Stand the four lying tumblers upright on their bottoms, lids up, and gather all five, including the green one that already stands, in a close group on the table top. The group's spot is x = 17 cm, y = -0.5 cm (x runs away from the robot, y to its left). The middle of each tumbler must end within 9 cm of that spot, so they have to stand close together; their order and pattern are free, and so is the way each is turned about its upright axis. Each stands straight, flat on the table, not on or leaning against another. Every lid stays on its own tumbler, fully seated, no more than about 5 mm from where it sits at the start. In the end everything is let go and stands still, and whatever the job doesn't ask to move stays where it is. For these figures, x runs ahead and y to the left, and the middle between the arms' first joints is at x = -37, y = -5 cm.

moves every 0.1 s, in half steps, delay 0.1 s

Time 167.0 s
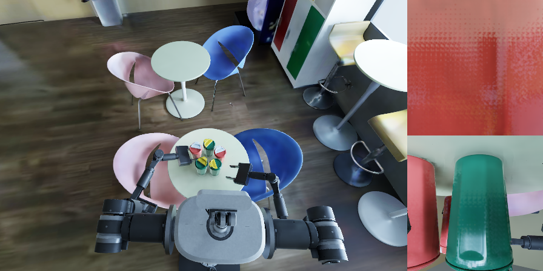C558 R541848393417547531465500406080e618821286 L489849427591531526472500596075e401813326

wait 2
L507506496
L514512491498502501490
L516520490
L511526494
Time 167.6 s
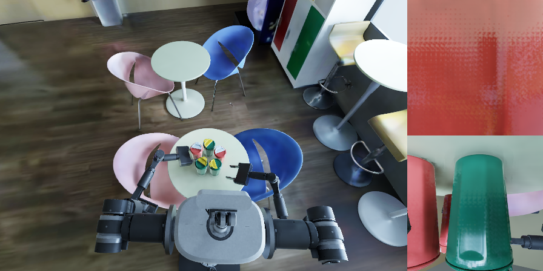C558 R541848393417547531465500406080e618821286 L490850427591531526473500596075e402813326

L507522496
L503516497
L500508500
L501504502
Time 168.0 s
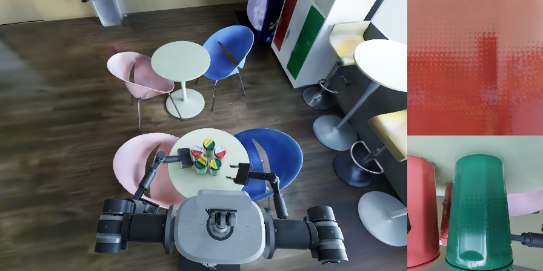C558 R541848393417547531465500406080e618821286 L492855425592531525473501596075e404813326

hold
hold
hold
hold
L500500500500500500514
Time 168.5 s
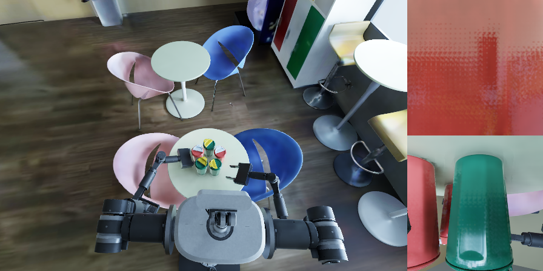C558 R541848393417547531465500406080e618821286 L492855425592531525473501596075e404813326

L500500500500500500507
L500500500500500500505
hold
hold
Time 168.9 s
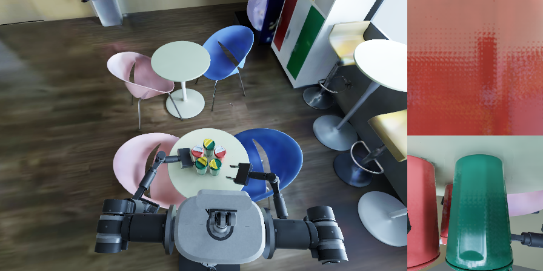C558 R541848393417547531465500406080e618821286 L492855425592531525473501596083e404813326

hold
L490498497
L482498496
L442490484
L406484473
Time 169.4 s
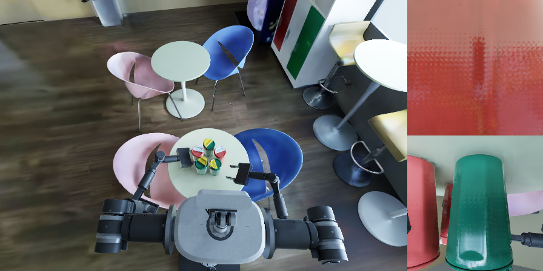C558 R541848393417547531465500406080e618821286 L489854425592531525473500596082e402813325

L392478469
L397470470
L427474478
L456482488
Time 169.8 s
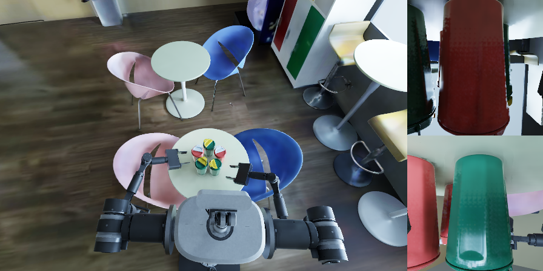C558 R541848393417547531465500406080e618821286 L469848420592531526473500596082e390814317

L481490494
L493500498
hold
hold
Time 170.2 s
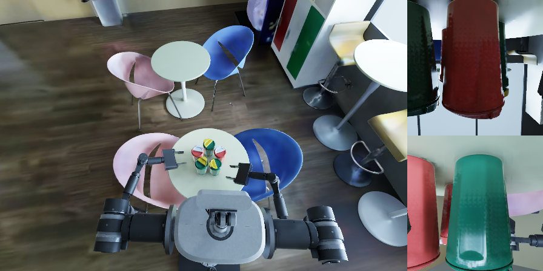C558 R541848393417547531465500406080e618821286 L466846419592531526473500596082e387814315

hold
hold
hold
hold
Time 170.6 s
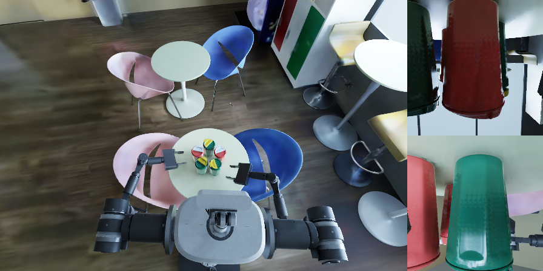C558 R541848393417547531465500406080e618821286 L466846419592531526473500596082e387814315

hold
hold
hold
hold
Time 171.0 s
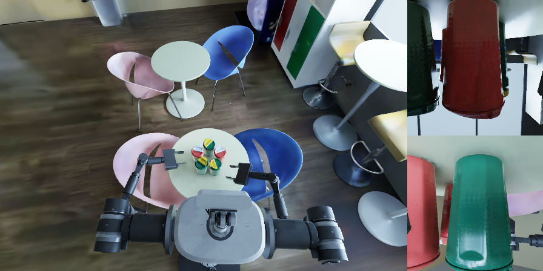C558 R541848393417547531465500406080e618821286 L466846419592531526473500596082e387814315

hold
hold
hold
hold
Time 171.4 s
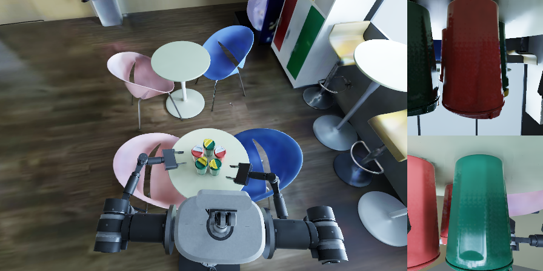C558 R541848393417547531465500406080e618821286 L466846419592531526473500596082e387814315

done
